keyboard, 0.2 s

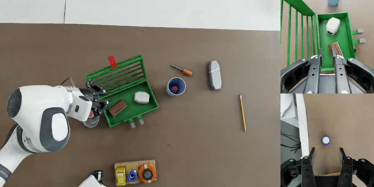R -169 783 -241, -33 94 4, 11 0 99, 51. L -114 724 97, 52 84 15, 30 -1 -95, 24. Camera 875, 2 99 15, 100 -2 0

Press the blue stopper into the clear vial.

R> a2 f8 x1
